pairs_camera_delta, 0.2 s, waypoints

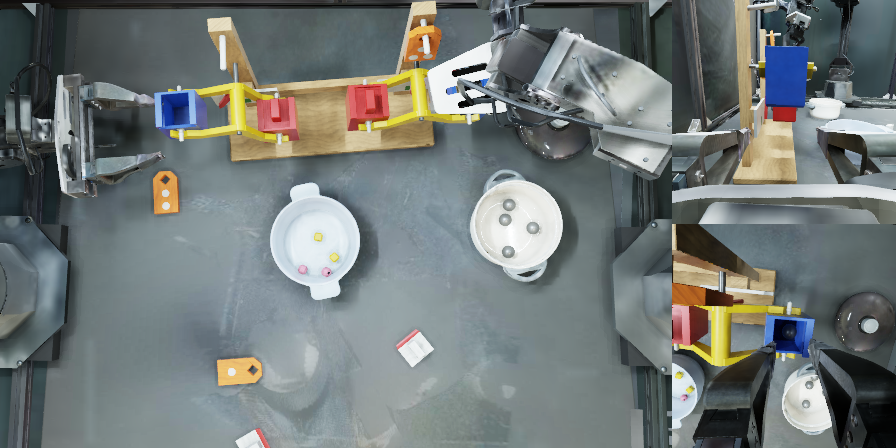R 160 -154 680, -4 -19 98, 98 -22 0, 26. L -229 -117 765, 99 -10 -5, 9 99 -14, 59. Camera 857, -1 -12 -99

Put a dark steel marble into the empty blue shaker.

R: grip=+1 | L: position x=+0 y=+0 z=+0 rotation rx=+0.2 ry=+0.0 rz=+0.0 grip=+1
